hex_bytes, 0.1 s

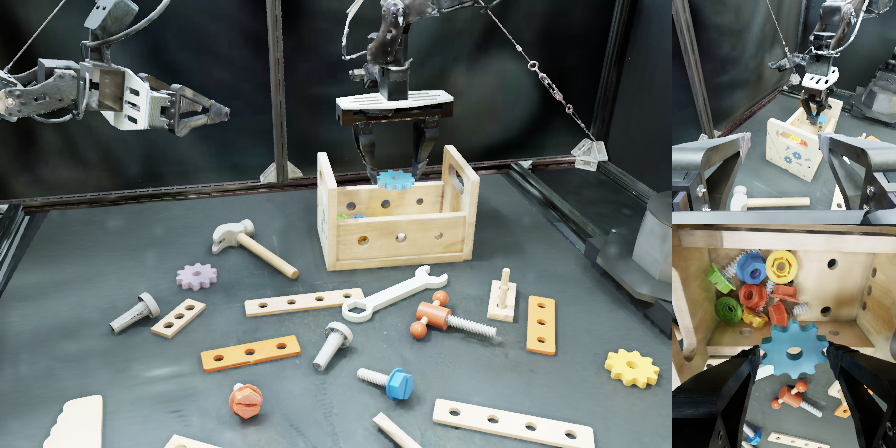R 81 349 802, 2 100 -1, 98 -1 19, 51. L -155 233 740, 79 22 58, 60 -8 -79, 61. Camera 469, 0 47 88, 100 0 0

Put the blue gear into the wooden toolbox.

820807803800800800682800800800800800800000
